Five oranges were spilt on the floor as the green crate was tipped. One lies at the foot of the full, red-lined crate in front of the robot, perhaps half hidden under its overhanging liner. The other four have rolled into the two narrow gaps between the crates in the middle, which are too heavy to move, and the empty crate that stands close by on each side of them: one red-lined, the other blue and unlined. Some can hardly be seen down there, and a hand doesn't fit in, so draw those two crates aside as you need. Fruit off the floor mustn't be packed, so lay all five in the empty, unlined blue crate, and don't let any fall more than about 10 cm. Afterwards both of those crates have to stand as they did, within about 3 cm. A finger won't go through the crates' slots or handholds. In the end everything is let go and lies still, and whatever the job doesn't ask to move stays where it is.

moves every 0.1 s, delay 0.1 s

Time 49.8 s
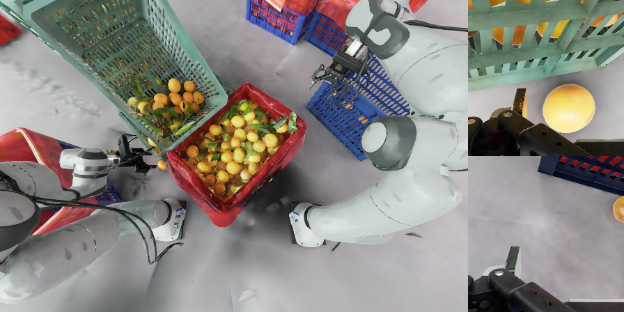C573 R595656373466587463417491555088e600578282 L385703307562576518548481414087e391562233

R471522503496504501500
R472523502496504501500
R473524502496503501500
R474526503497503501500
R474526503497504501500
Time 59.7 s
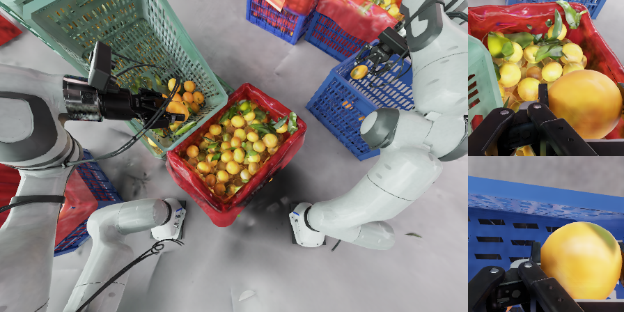C573 R643649396470595488435490575058e617596295 L462594314581555521541474413056e415583183

R509526504 L533505506496499496490
R508526503 L533505506496499496490
R506526502 L534506507496499496490
R506527501 L534506507496499497490
R505528502 L534505506496499496490
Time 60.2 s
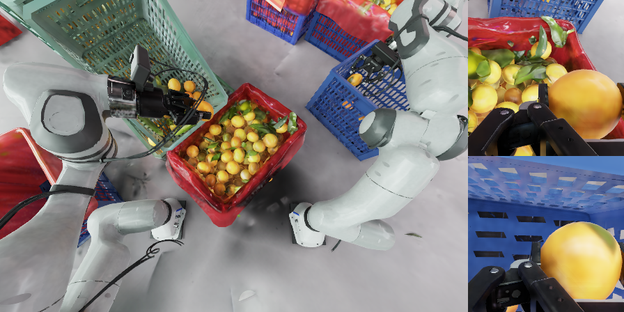C573 R647663397470595487435490575058e619599296 L480597317584551518539465415056e415580187

R505527502 L533505506496499496490
R505527502 L533506506496499496490
R505527502 L533506507496499497490
R505527502 L534506507496499496490
R505527502 L534506507496499496490
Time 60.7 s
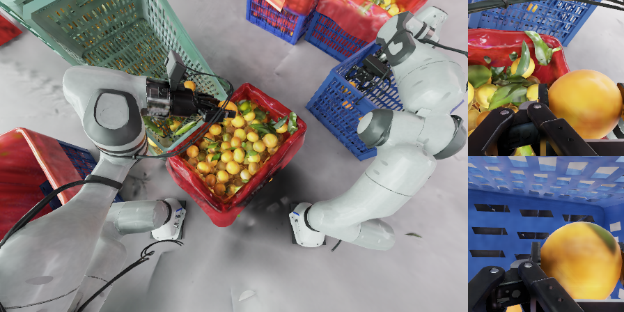C573 R650679397470595487435490575058e619601298 L500601319588545514536455418056e415575194

R505527501 L534506507496500496490
R505527501 L533505507496500497490
R505527502 L533505507495499497490
R505527502 L534506507496499496490
R505527502 L534506506496499496490
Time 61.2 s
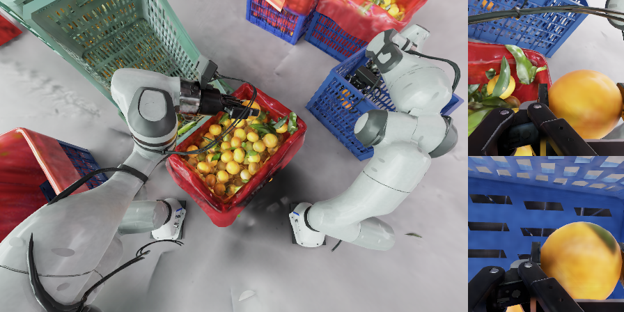C573 R652691397470595487435490575058e620605300 L516604321591541510532447422056e417570203

R505527502 L534507508496499496490
R505527502 L533506507496499497490
R505527503 L534505507496499496490
R505525503 L531505507497499497490
R504520503 L526505507497499497490
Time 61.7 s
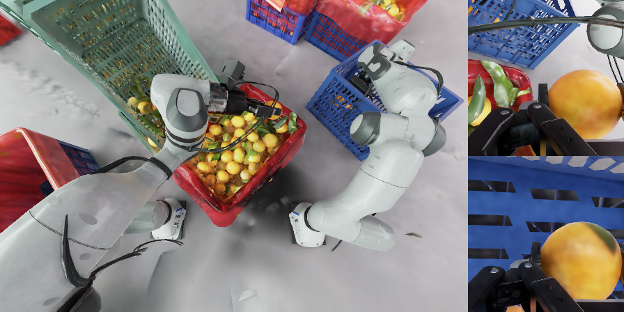C573 R655707398470595487435490575058e622611302 L535607323594534507528438427056e418566216

R503516502 L520504506498499498490
R501508502 L510502505
R501507502 L508501504499500499490
R502507502 L509501503
R502509501 L511502504
